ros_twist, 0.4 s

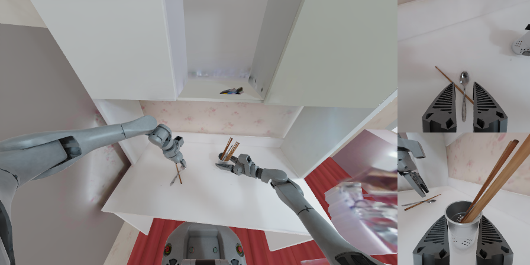R 546 -132 56, 63 68 -37, 73 -68 0, 100. L 508 152 68, 24 -12 -96, -44 -90 0, 56. Base. Camera 54 23 699, 78 1 -62, 0 -100 -1

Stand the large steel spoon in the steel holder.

right_twist: {linear: {x: 0.000, y: 0.000, z: 0.000}, angular: {x: 0.00, y: 0.00, z: 0.00}}
right_gripper: {position: 0.095}
left_twist: {linear: {x: 0.021, y: -0.020, z: -0.057}, angular: {x: 0.04, y: 0.10, z: 0.00}}
left_gripper: {position: 0.058}
cmd_vel: {linear: {x: 0.000, y: 0.000}, angular: {z: 0.000}}
